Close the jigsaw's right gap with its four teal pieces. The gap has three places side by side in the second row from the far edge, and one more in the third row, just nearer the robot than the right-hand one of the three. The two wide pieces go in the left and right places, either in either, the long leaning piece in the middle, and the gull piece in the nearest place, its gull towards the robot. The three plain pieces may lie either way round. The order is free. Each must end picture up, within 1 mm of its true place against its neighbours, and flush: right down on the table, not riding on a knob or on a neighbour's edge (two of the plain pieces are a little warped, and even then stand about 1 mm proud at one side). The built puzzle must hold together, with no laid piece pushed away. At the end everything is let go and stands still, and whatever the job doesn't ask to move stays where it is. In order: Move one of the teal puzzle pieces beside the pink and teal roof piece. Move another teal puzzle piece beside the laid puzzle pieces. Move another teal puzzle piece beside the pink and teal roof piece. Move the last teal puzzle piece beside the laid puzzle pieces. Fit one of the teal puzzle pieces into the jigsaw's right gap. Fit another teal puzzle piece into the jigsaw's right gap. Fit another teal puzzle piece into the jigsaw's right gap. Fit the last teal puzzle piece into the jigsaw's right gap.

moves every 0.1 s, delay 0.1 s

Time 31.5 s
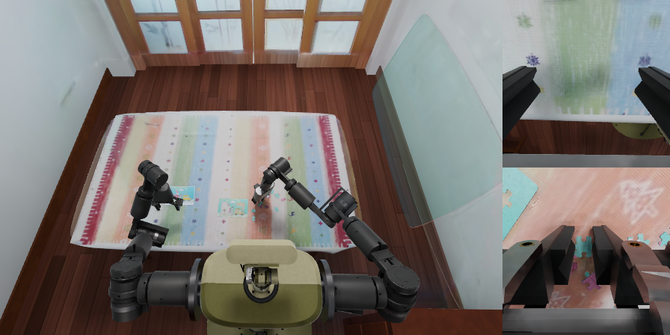C560 R503834396489598514580500560016e568753341 L396811374500600493600500498079e379774336

hold
hold
R500503500
R500505500
R501503500
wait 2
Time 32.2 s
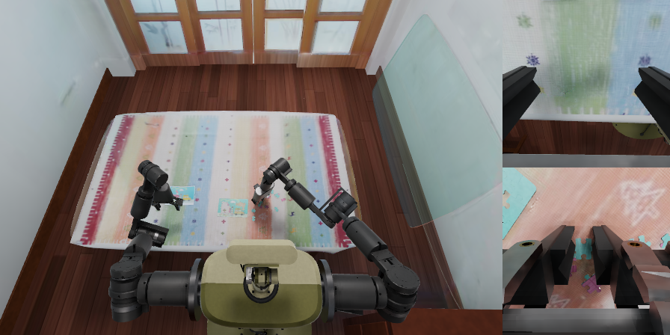C560 R503834396489598514580500560016e568753341 L396811374500600493600500498079e379774336

hold
R499498500
R499495500
R499495501
R499496501
R499498500
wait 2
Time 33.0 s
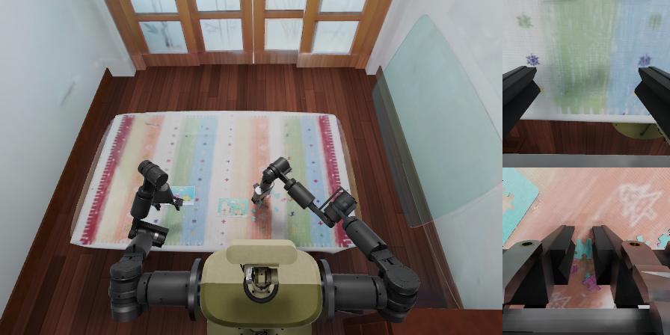C560 R503833396489598514580500560016e568753341 L396811374500600493600500498079e379774336

hold
R501502499
R502504498
R501503498
R502503498
R501501498
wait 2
